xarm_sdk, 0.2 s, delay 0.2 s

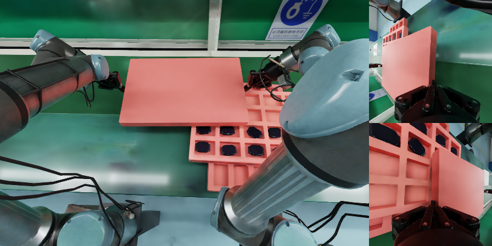R 553 -235 117, -1 57 -82, -3 82 57, 0. L 536 304 118, 2 -57 -82, -4 82 -57, 0. Camera 77 -3 754, 43 4 -90, 4 -100 -3
right.set_servo_cartesian([553.4, -235.0, 117.3, 145.4, 0.2, -178.2])
right.set_gripper_position(0)
left.set_servo_cartesian([536.2, 304.4, 118.3, -145.5, -0.4, -177.3])
left.set_gripper_position(0)

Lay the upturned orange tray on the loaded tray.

right.set_servo_cartesian([534.7, -263.9, 119.0, 145.0, 0.1, -178.5])
left.set_servo_cartesian([522.7, 267.6, 119.3, -145.0, -0.3, -177.7])
left.set_gripper_position(4)
